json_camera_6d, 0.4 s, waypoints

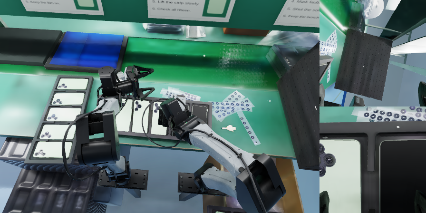R 58 39 821, -7 -17 98, 99 9 9, 88. L -37 -109 776, 92 -28 26, -1 -69 -73, 97. Camera 832, 1 -51 -86
{"right": {"position": [0.058, 0.039, 0.821], "rotation": [0.099, -0.982, -0.163, 0.993, 0.085, 0.087], "gripper": 0.088}, "left": {"position": [-0.037, -0.109, 0.776], "rotation": [-0.383, -0.669, 0.638, -0.010, -0.687, -0.726], "gripper": 0.097}}

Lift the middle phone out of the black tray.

{"right": {"position": [0.017, 0.050, 0.820], "rotation": [0.150, -0.977, -0.154, 0.985, 0.135, 0.103], "gripper": 0.088}, "left": {"position": [-0.037, -0.109, 0.776], "rotation": [-0.382, -0.670, 0.637, -0.010, -0.686, -0.727], "gripper": 0.098}}
